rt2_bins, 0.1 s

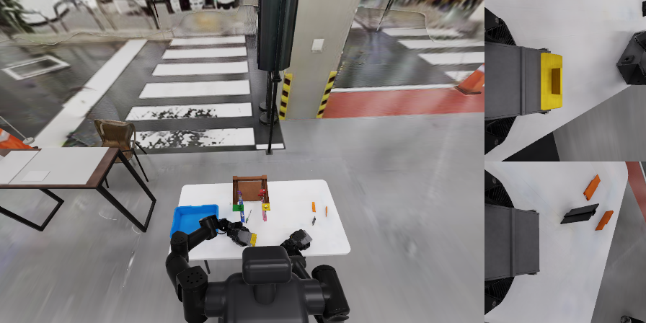R 374 -338 27, 41 -68 -61, -86 -51 -1, 72. L 383 42 23, -18 -69 -71, -96 27 -1, 72. Camera -84 47 1376, 65 1 -76, -2 -100 -3

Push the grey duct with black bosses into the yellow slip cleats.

0 128 128 131 128 128 128 177 128 128 128 128 128 128 178
